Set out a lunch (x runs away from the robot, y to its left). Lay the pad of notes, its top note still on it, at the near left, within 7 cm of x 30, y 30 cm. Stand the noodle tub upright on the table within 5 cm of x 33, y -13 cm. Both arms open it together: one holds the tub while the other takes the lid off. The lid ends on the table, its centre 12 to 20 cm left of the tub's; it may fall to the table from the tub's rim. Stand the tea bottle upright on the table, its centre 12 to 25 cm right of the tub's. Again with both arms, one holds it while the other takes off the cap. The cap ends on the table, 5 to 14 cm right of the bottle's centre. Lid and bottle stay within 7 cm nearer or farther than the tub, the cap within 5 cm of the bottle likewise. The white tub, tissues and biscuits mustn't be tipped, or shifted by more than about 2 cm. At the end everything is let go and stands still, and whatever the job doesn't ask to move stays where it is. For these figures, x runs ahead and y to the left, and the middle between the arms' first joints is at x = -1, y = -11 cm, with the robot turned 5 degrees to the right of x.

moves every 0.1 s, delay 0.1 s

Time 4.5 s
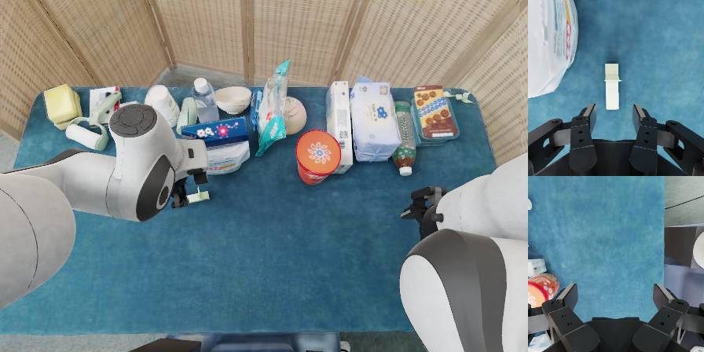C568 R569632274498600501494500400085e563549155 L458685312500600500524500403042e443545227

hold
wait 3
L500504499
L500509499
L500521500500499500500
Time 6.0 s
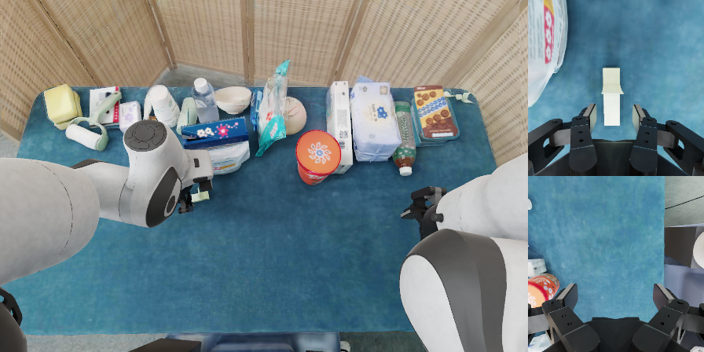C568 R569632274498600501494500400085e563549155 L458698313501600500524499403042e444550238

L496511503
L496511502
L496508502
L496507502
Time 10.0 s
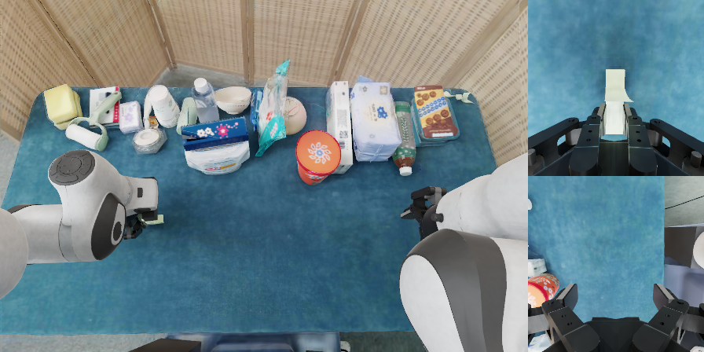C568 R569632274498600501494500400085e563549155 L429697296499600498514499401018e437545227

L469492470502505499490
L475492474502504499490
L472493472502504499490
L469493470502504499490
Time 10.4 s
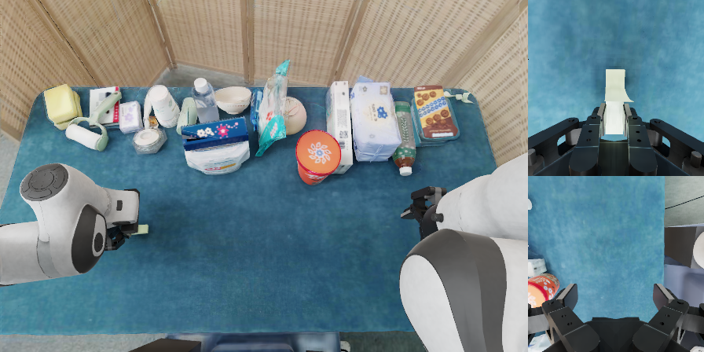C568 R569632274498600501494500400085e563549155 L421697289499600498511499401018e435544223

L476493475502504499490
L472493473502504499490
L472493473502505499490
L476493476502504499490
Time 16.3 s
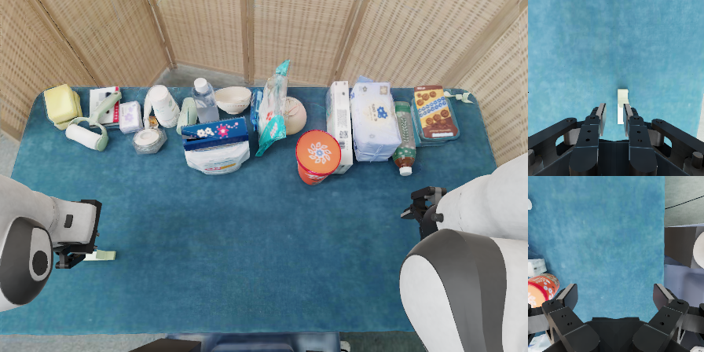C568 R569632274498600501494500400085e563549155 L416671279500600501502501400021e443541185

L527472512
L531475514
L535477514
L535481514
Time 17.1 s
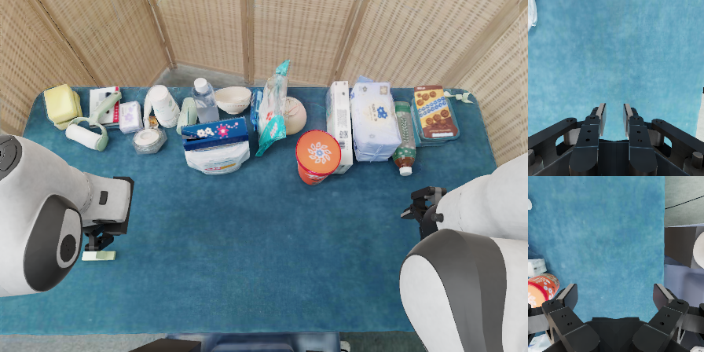C568 R569632274498600501494500400085e563549155 L434659286499600503502503400021e445543179

L542499518497498499500
L536500517496498499500
L540501519496498500500
L543501520497497499500
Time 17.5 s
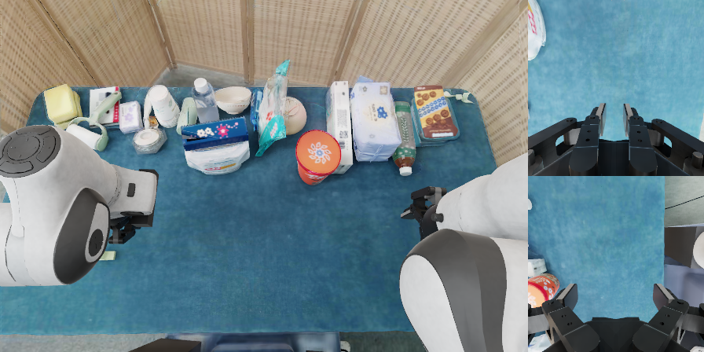C568 R569632274498600501494500400085e563549155 L444658290499600503501503400021e445542181

L537501518497497499500
L541501520497498499500
L544502521497498499500
L538502519497497499500
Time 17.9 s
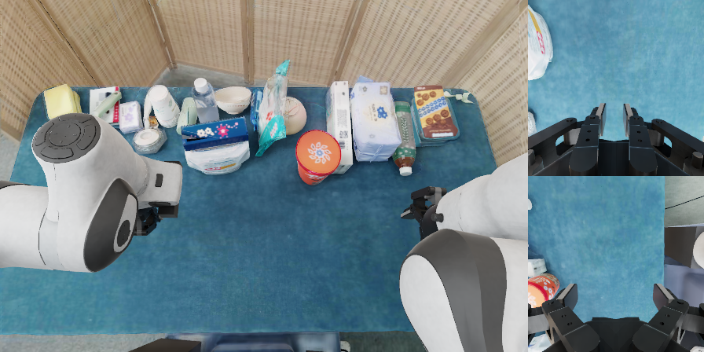C568 R569632274498600501494500400085e563549155 L454658293499600502501502400021e445541186

R499505501500500502500 L542503521497497499500
R498510501500500504500 L545503522497497499500
R498511501500500504500 L539503520498498499500
R495522503500499509500 L543503521498498499500
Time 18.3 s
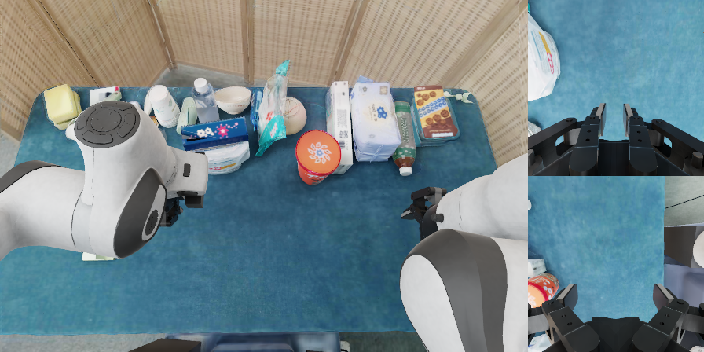C568 R569633274497600500493500400085e563549155 L464658297499600502501502400021e446541192

R492533506501498513500 L546503522498498499500
R492532506501497513500 L539503520498497499500
R491539507501497515500 L543503521498498500500
R489542508501497516500 L545504523498498500500
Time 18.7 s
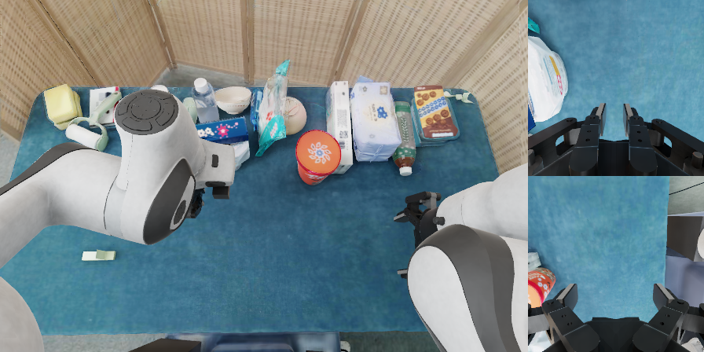C568 R568639274487599500494499400085e565548158 L475658301500600502501502400021e447540198

R490536507501497514500 L538504520498498500500
R490539507501497515500 L540504522
R489542508502497516500 L542505523498498501500
R490535508502498514500 L535504521498498502500
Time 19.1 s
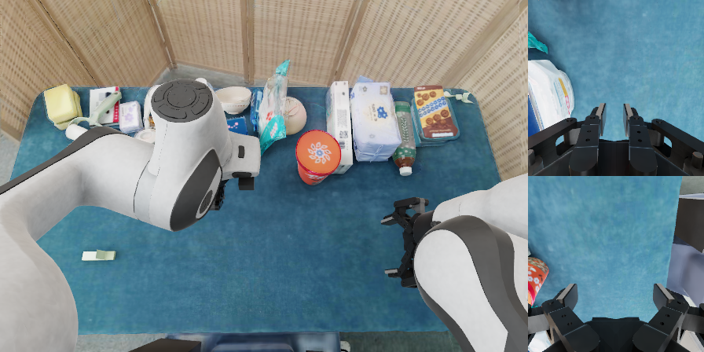C568 R565650275473596500496498400085e569545165 L485658305502600502502502400021e448541205

R491539508501498514500 L540505522498498502500
R491542508501497515500 L542505523498498502500
R492536508501497513500 L536505520498498502500
R493541508501498513500 L539505520497498502500
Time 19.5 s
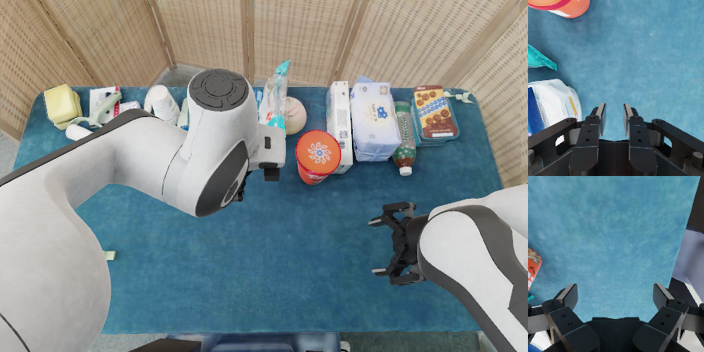C568 R562659276458591499498498400085e573543174 L496658310502600502502502400021e449542212

R493544509501498514500 L542506521497498502500
R495538509501498512500 L535505519497498502500
R497542509501497512500 L539508519497498502500
R497544512501497513500 L542510519498498502500
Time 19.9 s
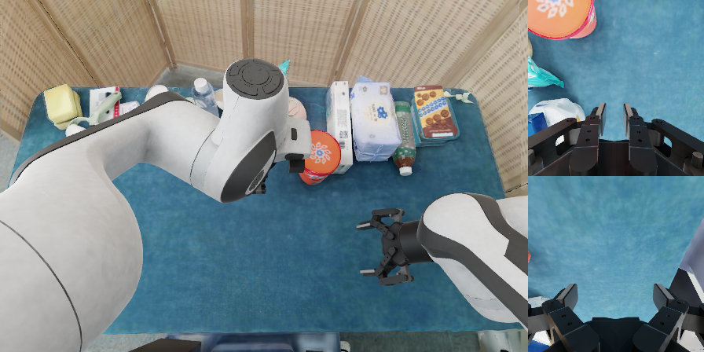C568 R559669276444583499499499400085e575541188 L506658314502600502502502400021e451543220

R498537511501497511500 L535510516498498503500
R497540510500497511500 L539512516498498503500
R496541510500496513500 L542514516498498503500
R496534510500496511500 L536513515498498503500
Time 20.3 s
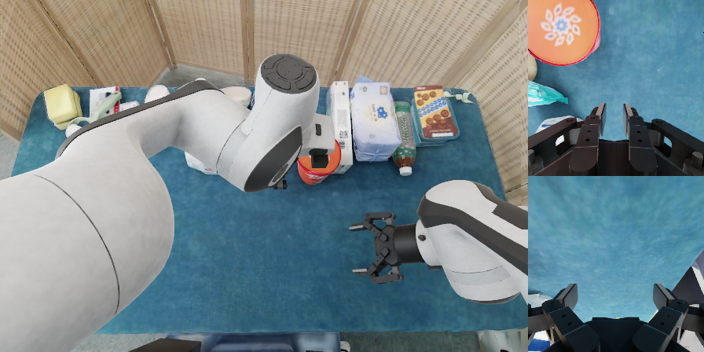C568 R557679278434575500500500400085e573542205 L517659316502600502502502400021e453546227

R499531509499497508500 L539515516498498502500
R500525508499497506500 L539515516498497503500
R500518508500498506500 L535514516498497503500
R500511506501498504500 L533514515498497503500
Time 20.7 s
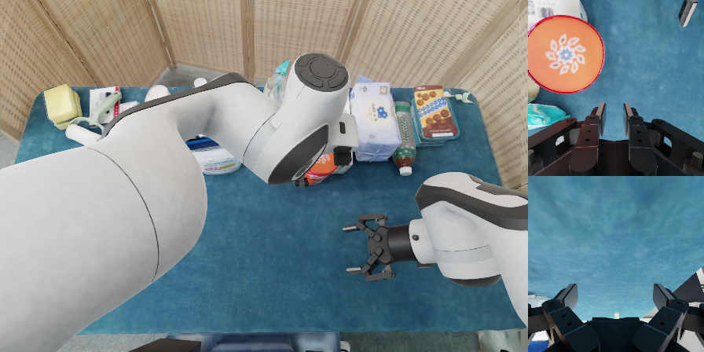C568 R556687279428569498502499400085e569545220 L527661318502600501501501400021e456549234

R501507505501499503500 L528513515499498503500
R501504504 L524513514499498503500
R501502504 L520512514499498503500
R501501503 L516511513499497503500
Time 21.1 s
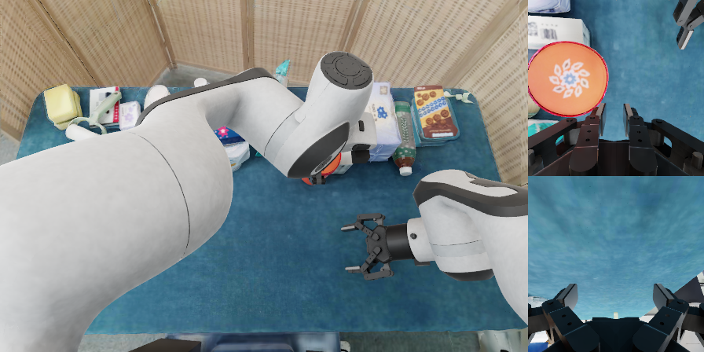C568 R556689279427568497503498400085e568547224 L536663320503600500501500400021e459553239

R500501503 L512510512500497504500
R500501503 L510510511500497504500
R500502503 L510510510500497504500
R500502503 L510510510500497504500
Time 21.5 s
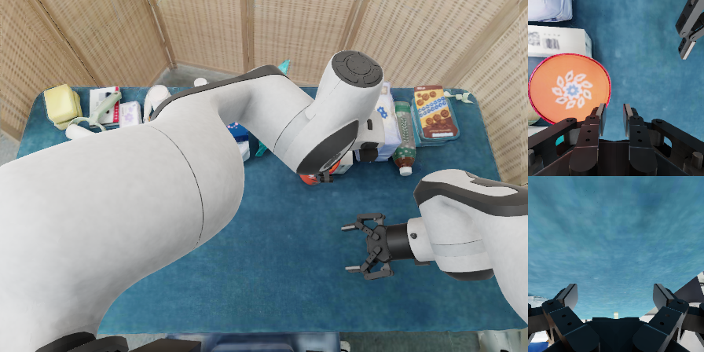C568 R556689280427568497503498400085e568547224 L539663321503600500501500400021e460555242

R500502503 L510510510500498504500
R500502502 L507510510500498504500
R500502502 L504509510500497504500
R501502502 L501509510500497504500
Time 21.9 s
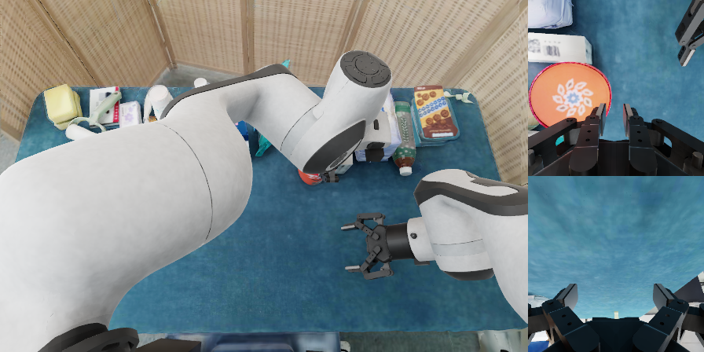C568 R556689280427568497503499400085e568547224 L542664321503600500501500400021e462556243

R501502502 L500509510500497504500
R501501502 L499508509500497504500
R501501502 L499508508500498504500
R501501502 L499508508500498504500
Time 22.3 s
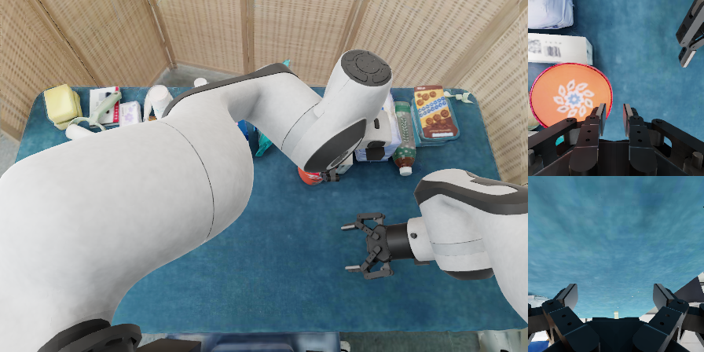C568 R556689280427568497503499400085e568547225 L542664322503600500501500400021e462556243

L500508508500498504500
L500508508500498504500
L500508508500498504500
L500509508500498504500
L500509508500498504500
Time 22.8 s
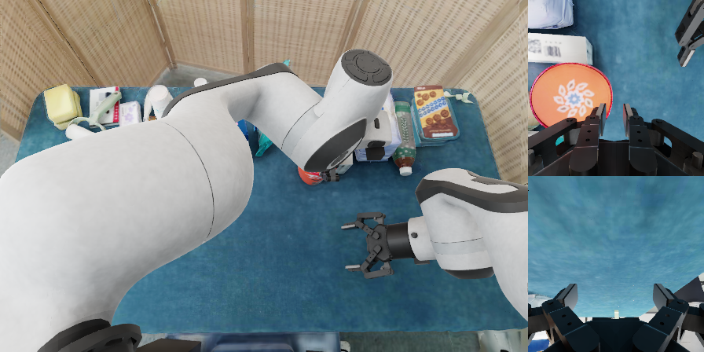C568 R556689280426567497503499400085e568547225 L542664322503600500501500400021e462557243

L501508507500498503500
L500507506500498502500
L500505506500498502500
L500505506500498502500
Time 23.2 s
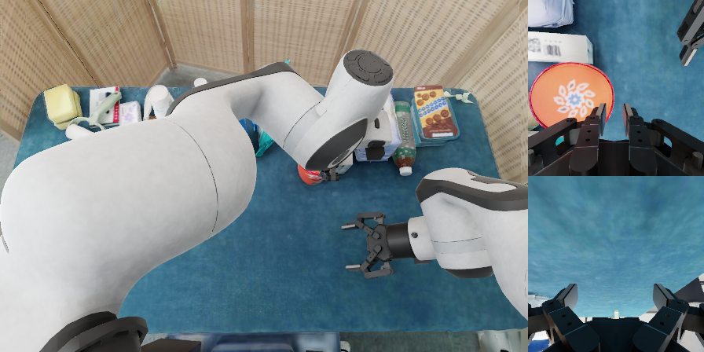C568 R556689280426567497503499400085e568547226 L542665323502600500502500400021e462557244

L500504505500498502500
L500505505500498502500
L500505505500498502500
L500505505500498502500
L500505505500498502500
L500505505500498502500
L500505504
L500504503
L500502501
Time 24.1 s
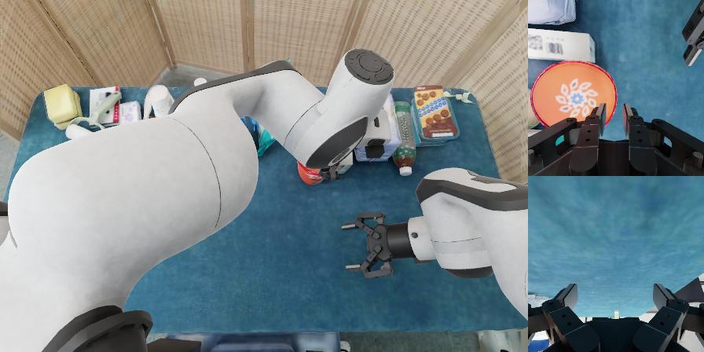C568 R556689280426567497503499400085e568547226 L542666324501600499503499400021e463558245

hold
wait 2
L500501500
L501503499
L502505499
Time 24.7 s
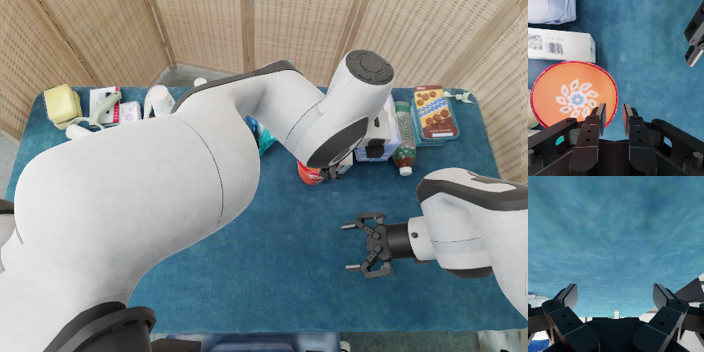C568 R556689280426567497503499400085e568547226 L542666324500600499503499400021e463559246

L503508498
L504508499
L504509499
L504510500
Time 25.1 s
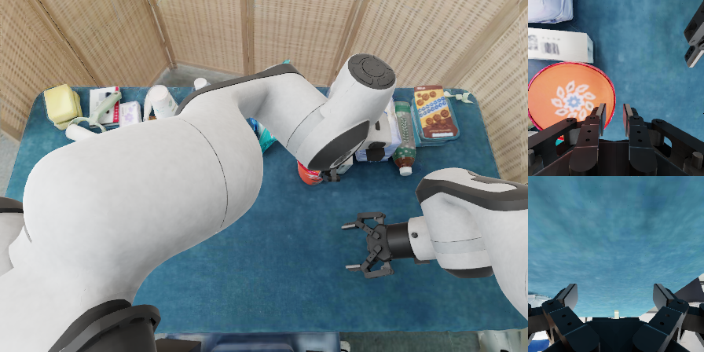C568 R556689280426567497503499400085e568547226 L543668323500600499503499400021e464559246

L504509501
L504509502
L504510503
L504509503
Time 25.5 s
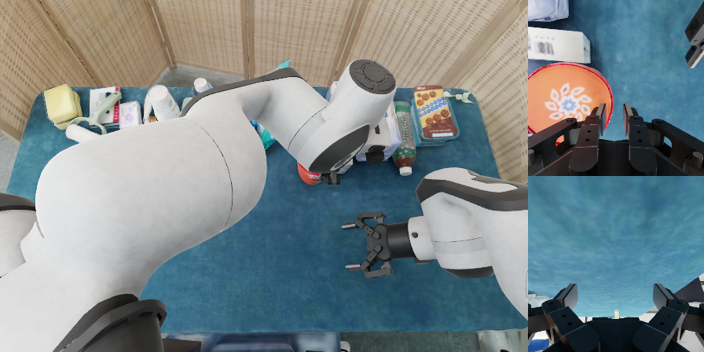C568 R556689281426567497503500400085e568547226 L543670322499600498503498400021e465560247

L503510503
L503510503
L503510503
L503509502
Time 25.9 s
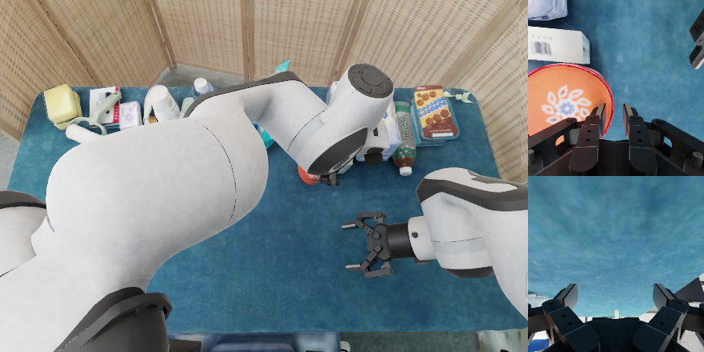C568 R556689281426567497503500400085e568547226 L543673322499600498503498400021e465561248

L500500500500500500500
hold
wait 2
L500500500500500500479
L500500500500500500479
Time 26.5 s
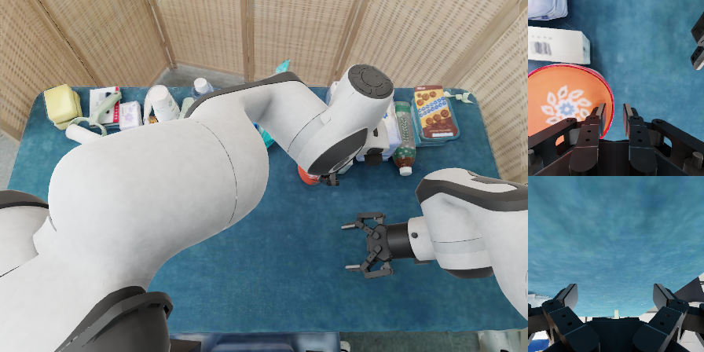C568 R556689280426567497503499400085e568547226 L543673323499600498503498400020e465561248

L500500500500500500482
L500500499500500500491
L500500499500500500494
L500500499500500500494
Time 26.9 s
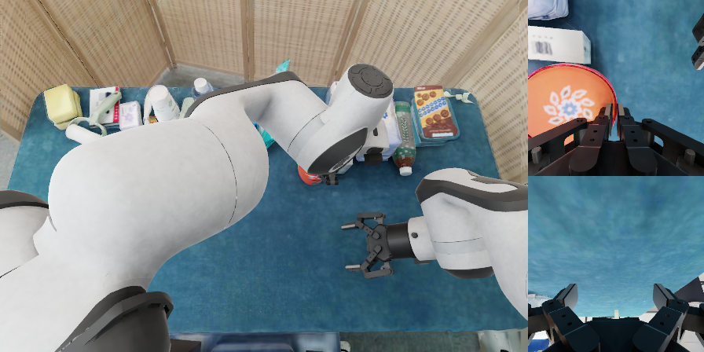C568 R556689280426567497503500400085e568547226 L543673323499600499504499400005e465561248

L500500499500500500494
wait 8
L500497498
L500493497
L500487491
L499480485
L497479473
L495479463
L489484454
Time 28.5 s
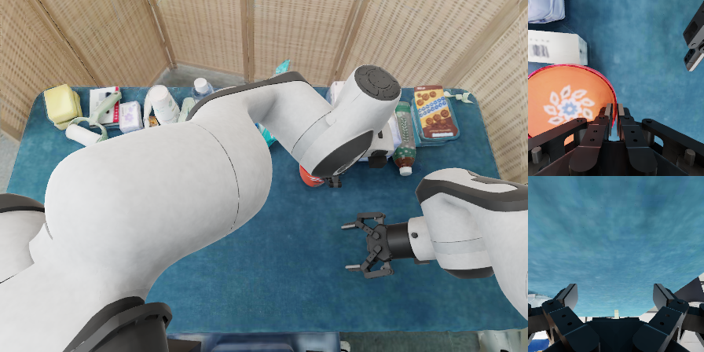C568 R556689280426567497503500400085e568547226 L544671320498600499503499400005e465560246

L483487450
L475490452
L469492456501499497495
L463493459502499497495
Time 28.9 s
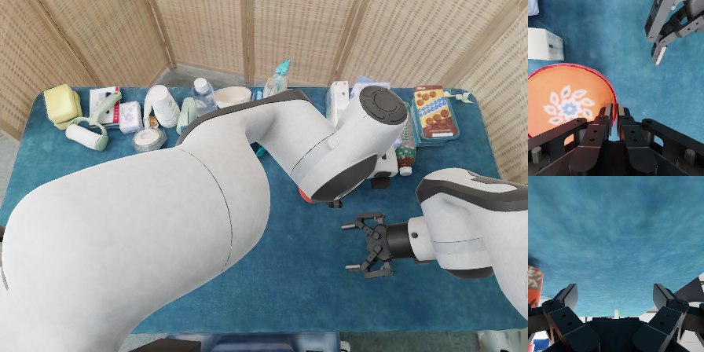C568 R556689280426567497503499400085e568547226 L542669307496600497503497400005e463554238

L460494461502499497495
R496502500 L458494461502500497495
R491504501 L458493462502501496495
R481508504 L459493462502501496495
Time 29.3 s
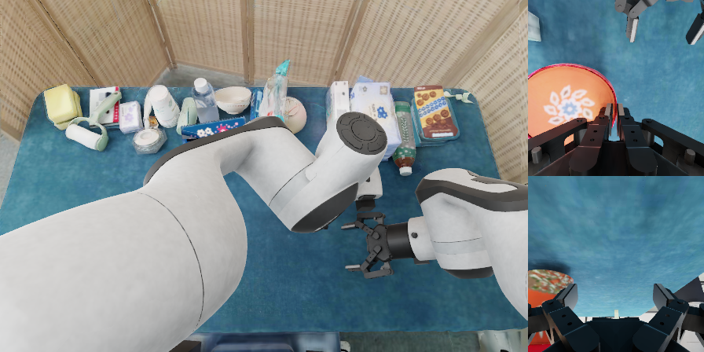C568 R556689280426567497503499400085e568547226 L533669296497600497504497400005e459548228

R472512506 L459493463503501497495
R464517508 L459494463503501497495
R461522508 L459494463504501497495
R460525508 L459495464504501497495
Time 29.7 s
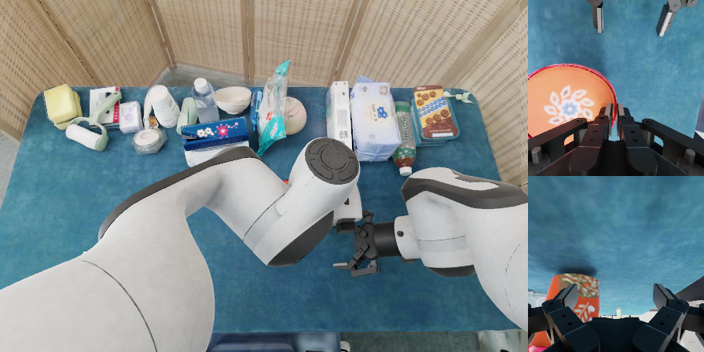C568 R548690282425566498502500400085e565548227 L524669286497600496505496400005e455543216

R461526508 L459495465504501497495
R464526508 L463497469504501497495
R468524509 L469499474504502497495
R475521510 L477500481505502497495
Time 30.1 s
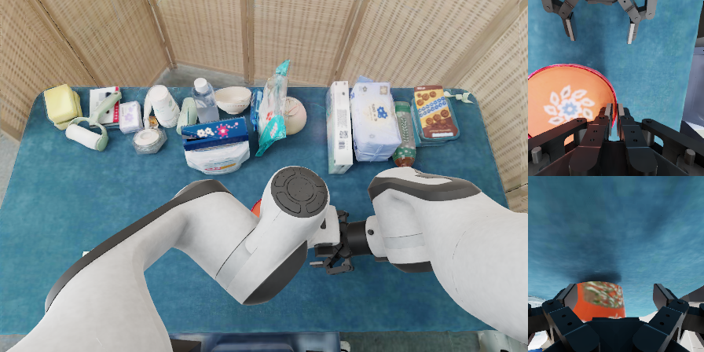C568 R535695282425566497502498400085e560550230 L514669276498600496505496400005e451541204

R480519511 L485503488504502497495
R484517511 L490504493504501497495
R486516510502498499500 L494505497503501497495
R487515509502498499500 L495505498502501497495
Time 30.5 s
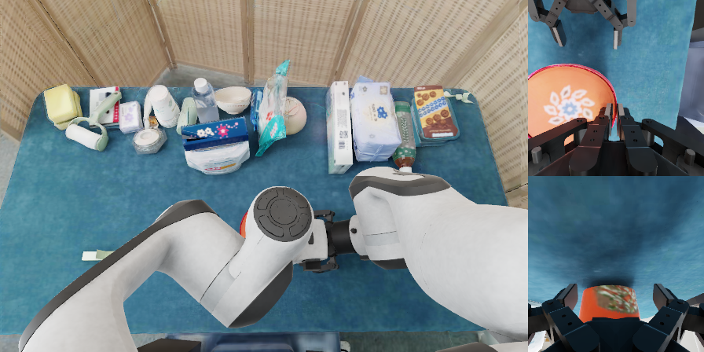C568 R528698283425567497502498400085e557551233 L510670272497600498504498400005e449541198

R488514509502498499500 L497504498502501497495
R491513508502498499500 L498503499502501497495
R491513508 L498504499502501497495
R491513508 L499504500502501497495
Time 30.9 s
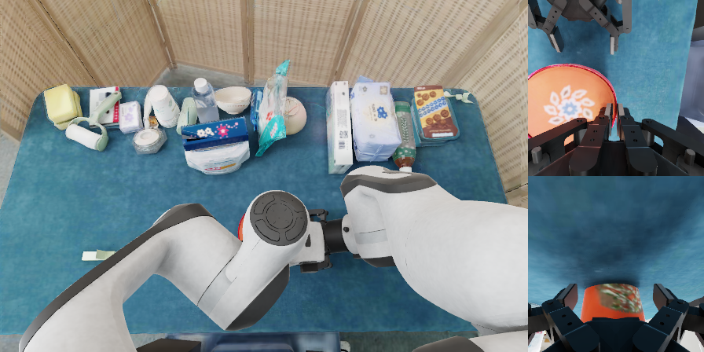C568 R525699284426567497502497400085e555552234 L509672271497600498504498400005e449541198

R490513508 L499505500502501497495
R492512507 L500504500502501497495
R495511507 L500504500502501497495
R497510506 L500503500501501497495
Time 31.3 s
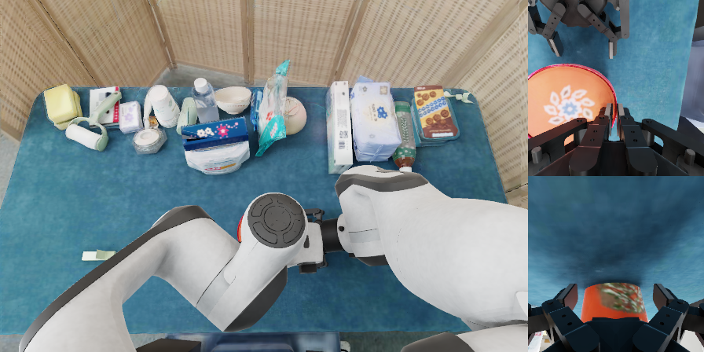C568 R523700285426567497502497400085e554553235 L509672271498600498504499400005e449541198

R498509506 L501502500501501497495
R498509506 L501502500501501497495
R498509506 L501502500501501497495
R498509506 L501502500501501497495
R498509506 L501502500501501497495
R498509506 L501502500501501497495
R499508505
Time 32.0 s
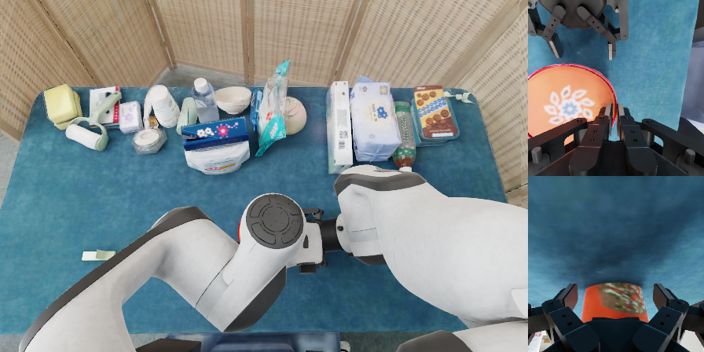C568 R523701285426567497503498400085e554553235 L509673271499600499504499400005e449541198

R499506503
R500504502
R501501502
R501499502
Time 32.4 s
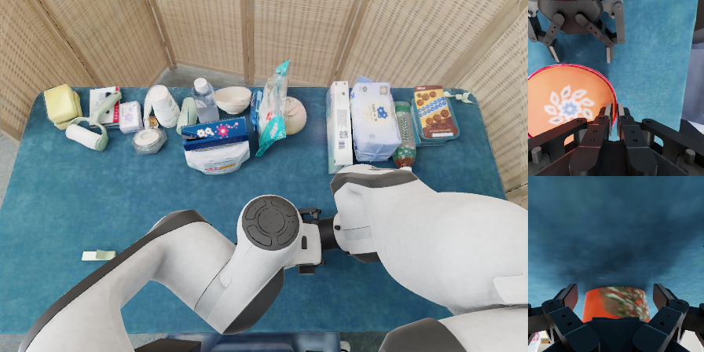C568 R522703286426568496504499400085e553555237 L509673271500600499503499400005e449541198

R501499502
R501498501
R501499501
R501499500
